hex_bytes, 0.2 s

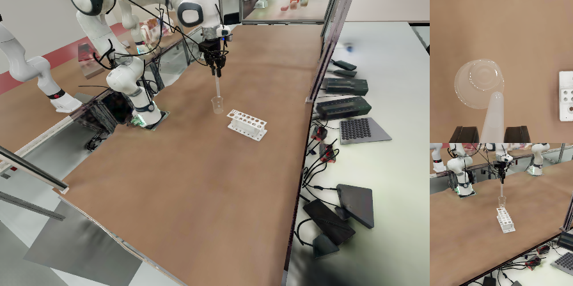R -46 460 912, 1 100 1, 78 0 -63, 17. Camera 752, -9 76 65, 99 12 0

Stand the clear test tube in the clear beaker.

85970B8117F97EB7FBFFF
